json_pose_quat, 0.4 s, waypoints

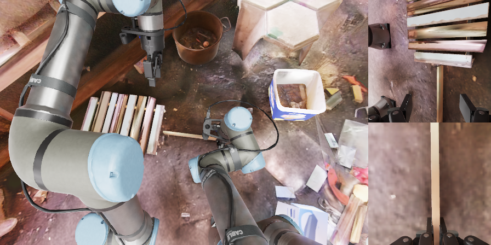R 393 -160 31, 0 11 -99, 100 -2 0, 10. L 531 105 272, -56 1 -83, 83 -1 -56, 66. Camera 210 -87 897, 27 10 -96, 14 -99 -7
{"right": {"position": [0.393, -0.160, 0.031], "rotation": [0.040, -0.712, -0.700, -0.037], "gripper": 0.010}, "left": {"position": [0.531, 0.105, 0.272], "rotation": [0.211, -0.682, -0.669, 0.207], "gripper": 0.066}}

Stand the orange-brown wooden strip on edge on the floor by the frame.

{"right": {"position": [0.397, -0.035, 0.029], "rotation": [0.040, -0.716, -0.696, -0.037], "gripper": 0.000}}
